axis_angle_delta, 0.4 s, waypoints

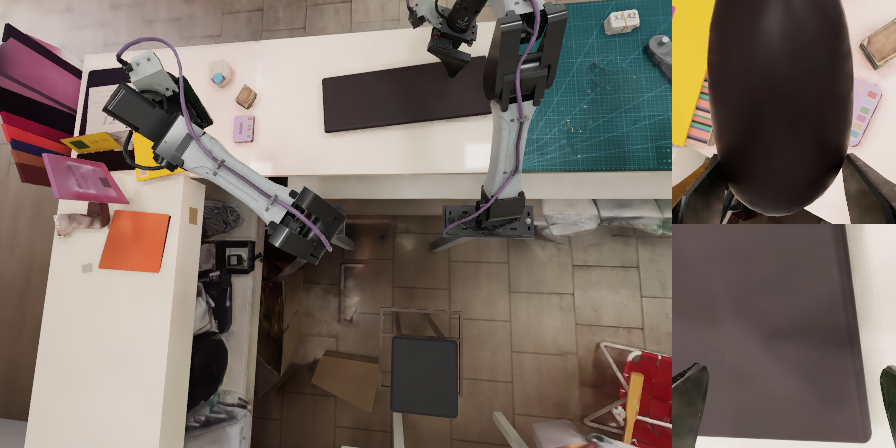R 404 -144 45, -17 32 -93, 96 -15 -23, 86. L 192 448 232, 69 44 -57, 46 -88 -13, 59. Camera -123 5 856, 13 16 -98, 3 -99 -16

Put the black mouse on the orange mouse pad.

right position: -0.1 -2.0 0.4; rotation: -0.62 0.16 0.77 5.5; gripper: 8.7
left position: -1.4 0.8 0.4; rotation: -0.47 0.18 0.86 5.5; gripper: 1.8
